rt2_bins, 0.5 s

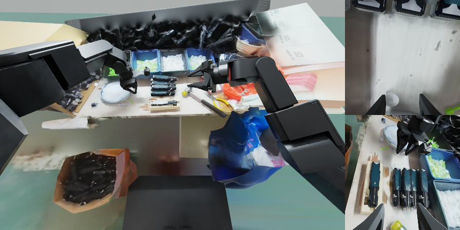R 585 -43 156, 22 87 -43, 90 -2 43, 36. L 661 217 18, -1 -11 -99, -98 -19 3, 35. Base. Camera 219 24 528, 50 0 -87, 0 -100 0

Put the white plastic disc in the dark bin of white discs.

0 128 128 128 128 128 128 162 134 131 129 133 125 124 162 128 128 128
